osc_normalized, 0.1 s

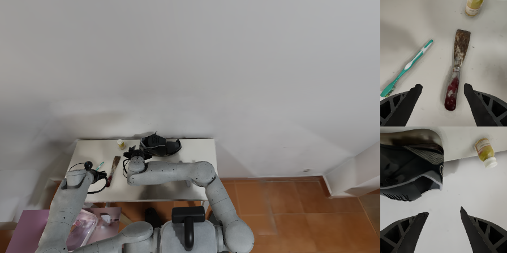R 492 268 191, 84 13 -53, 0 97 22, 47. L 360 496 125, 47 5 -88, 10 -99 0, 59. Camera -81 13 1212, 57 -4 -82, -4 -100 2

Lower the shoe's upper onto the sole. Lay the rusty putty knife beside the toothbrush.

[-0.012, 0.004, 0.002, 0.008, 0.011, 0.001, -0.22, 0.000, 0.000, 0.000, 0.000, 0.000, 0.000, -0.47]
